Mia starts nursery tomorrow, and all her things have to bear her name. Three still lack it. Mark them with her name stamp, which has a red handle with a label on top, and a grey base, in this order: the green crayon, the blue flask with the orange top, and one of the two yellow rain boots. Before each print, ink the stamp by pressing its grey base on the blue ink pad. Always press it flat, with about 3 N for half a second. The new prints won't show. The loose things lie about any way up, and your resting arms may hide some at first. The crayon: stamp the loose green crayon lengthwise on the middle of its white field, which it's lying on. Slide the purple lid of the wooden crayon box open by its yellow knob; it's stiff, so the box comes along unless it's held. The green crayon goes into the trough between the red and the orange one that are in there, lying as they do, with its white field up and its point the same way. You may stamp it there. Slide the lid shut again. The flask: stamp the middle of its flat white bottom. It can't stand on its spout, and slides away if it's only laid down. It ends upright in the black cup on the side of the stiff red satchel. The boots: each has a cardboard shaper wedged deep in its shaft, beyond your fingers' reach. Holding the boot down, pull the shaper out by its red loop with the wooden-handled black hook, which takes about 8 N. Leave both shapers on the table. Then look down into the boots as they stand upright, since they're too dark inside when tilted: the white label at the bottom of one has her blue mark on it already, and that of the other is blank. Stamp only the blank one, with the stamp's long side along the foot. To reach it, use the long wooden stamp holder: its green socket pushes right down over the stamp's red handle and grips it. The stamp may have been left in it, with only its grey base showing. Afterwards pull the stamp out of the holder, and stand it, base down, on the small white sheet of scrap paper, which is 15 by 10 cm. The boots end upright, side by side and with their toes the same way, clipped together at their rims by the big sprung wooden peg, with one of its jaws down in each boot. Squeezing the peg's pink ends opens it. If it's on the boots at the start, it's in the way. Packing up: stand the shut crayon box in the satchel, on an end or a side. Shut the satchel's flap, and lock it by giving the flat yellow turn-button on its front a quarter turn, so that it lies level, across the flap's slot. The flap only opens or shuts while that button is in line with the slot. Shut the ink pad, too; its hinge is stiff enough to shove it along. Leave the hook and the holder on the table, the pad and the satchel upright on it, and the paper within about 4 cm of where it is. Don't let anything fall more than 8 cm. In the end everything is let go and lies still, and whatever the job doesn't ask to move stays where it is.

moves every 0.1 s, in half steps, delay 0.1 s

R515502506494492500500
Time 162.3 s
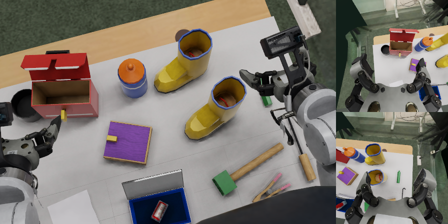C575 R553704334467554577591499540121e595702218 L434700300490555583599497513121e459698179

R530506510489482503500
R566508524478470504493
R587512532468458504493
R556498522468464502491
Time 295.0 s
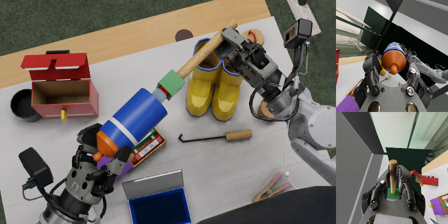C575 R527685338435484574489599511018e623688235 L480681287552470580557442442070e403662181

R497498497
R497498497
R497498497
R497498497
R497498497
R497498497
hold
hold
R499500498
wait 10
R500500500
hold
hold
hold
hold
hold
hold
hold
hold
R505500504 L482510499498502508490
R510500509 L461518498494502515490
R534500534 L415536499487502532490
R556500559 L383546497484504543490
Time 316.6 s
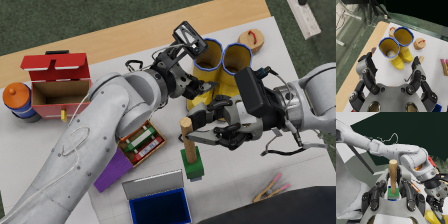C575 R509666290402499480481523595018e636665254 L521719334564557552565497424099e440675233

R590464604523544500490
R597488599525550499490
R598498598525550499490
R579520603520534501490
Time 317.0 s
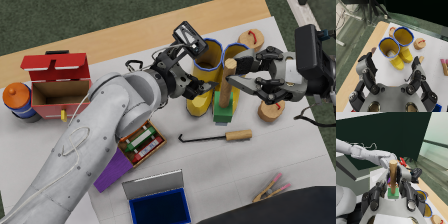C575 R526658312401498512512507599018e644652249 L521719334564557552565497424099e440675233

R563538611514522502490
R542548626507510506490
R524550623504500509490e422616551
R509546588502500509490e432586542
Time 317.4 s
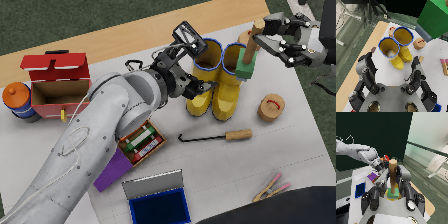C575 R539667334403496523523498597018e642656250 L521719334564557552565497424099e440675233

R501536548500502508490
R498524516
R498516506
R498504499
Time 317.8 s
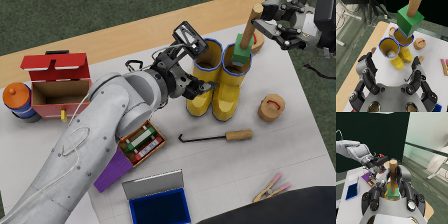C575 R540674343403493524524499597018e634667255 L521719334564557552565497424099e440675233

Re503492503
Re503492503
hold
R499494502
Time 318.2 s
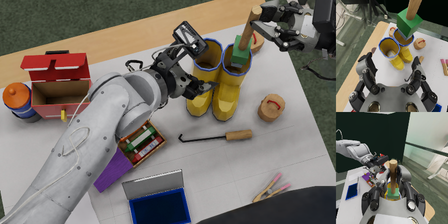C575 R539675343403493523523499597018e634667255 L521719334564557552565497424099e440675233

R499496502
hold
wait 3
R498502499500496500490
R498510499500492500490
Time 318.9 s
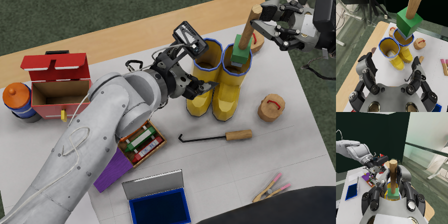C575 R539675343403493523523499597018e633667256 L521719334564557552565497424099e440675233

R498536499
R499560502
R498576499e484516506
R499578498e483512508
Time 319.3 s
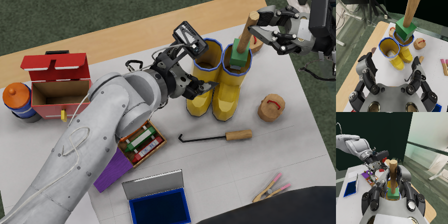C575 R539683343402492520520498598018e630670257 L521719334564557552565497424099e440675233

R498578499
R498574501
R498570499
R498568499
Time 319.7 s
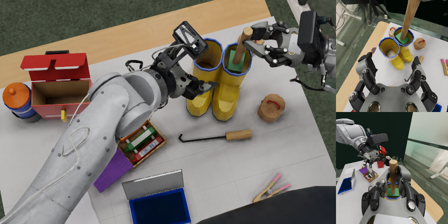C575 R539698343402493520520498598018e626674259 L521719334564557552565497424099e440675233

R498552499e481502517
R496536499e489494518
R500522500
R501514502
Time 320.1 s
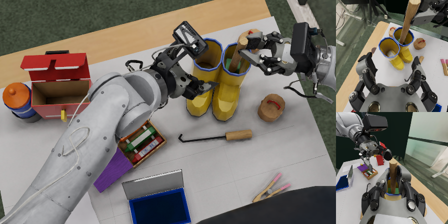C575 R539708342402492520520499598018e622675261 L521719334564557552565497424099e440675233

R499506502
hold
hold
hold
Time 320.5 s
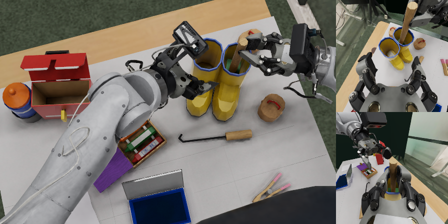C575 R539709343402493520520499598018e621676261 L521719334564557552565497424099e440675233

hold
R501504498
R503510497500502500490
R502510499
R502510499
R500510500e501490511
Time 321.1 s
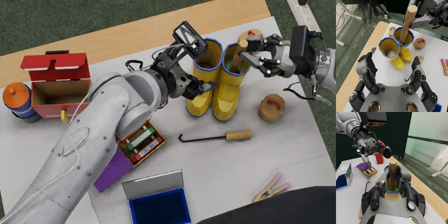C575 R539710342402492521521499598018e621676261 L521719334564557552565497424099e440675233

R500510500e501488513
R502510499
R503506503
R501506502
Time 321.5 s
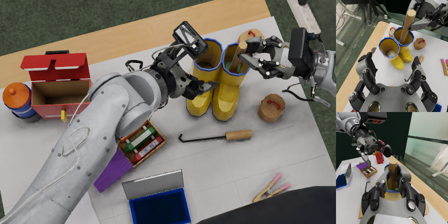C575 R539712342402492521521499598018e621675263 L521719334564557552565497424099e440675233

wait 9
R500502500
hold
hold
hold
hold
hold
hold
hold
hold
R501494498 L490486514503494490500
R501486498 L477474529505488483500
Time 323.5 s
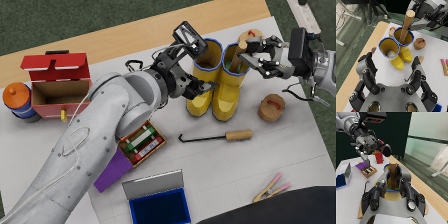C575 R539712343403492521521499598018e621675263 L521718334564556552565496424099e440675233

R502460499 L447450556509476469491
R501436502 L427432575511468460491
R501420502 L401432541523466469494
R502420501e540458499 L388440498531468484500
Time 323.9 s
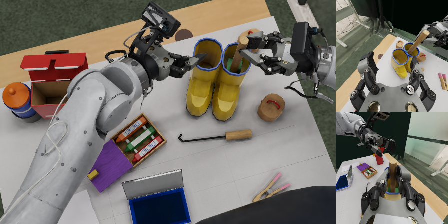C575 R539705343403494521521500598018e625672262 L511706345565536567575487435092e438677229

R502418499e537454500 L394464442536476504500
R501420498 L402476413537480516500e433524376
R500418500 L410486396535484522494e439512369
R500416500 L408484398535482522494
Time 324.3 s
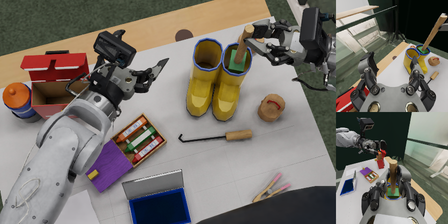C575 R539692342403494521521500598018e631664261 L490698335551518584585506448090e425681210

R502414501 L408484398537482525493
R502414501 L410486396537482525500
R502414501 L410488396535484522500
R500414500 L410488396533484522500
